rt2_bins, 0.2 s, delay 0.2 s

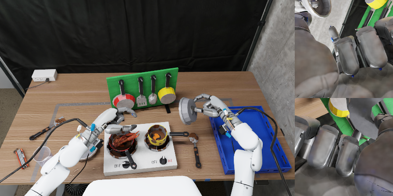R 543 -234 237, 30 81 -51, -92 39 7, 28, tips -62 -145 232, -59 -182 233, -30 -144 134, -9 -147 130, 10 -154 122. L 444 33 263, 3 -90 -43, 99 -5 16, 34, tips -62 146 225, -61 190 225, -30 153 127, -9 155 124, 10 161 115. Camera -88 3 1013, 66 -3 -75, -4 -100 0

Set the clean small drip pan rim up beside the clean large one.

0 144 157 149 149 107 147 255 128 128 128 128 128 128 128 128 128 128 128 128 128 128 128 134 119 131 127 128 128 155 128 128 128 128 128 128 128 128 128 128 128 128 128 128 128
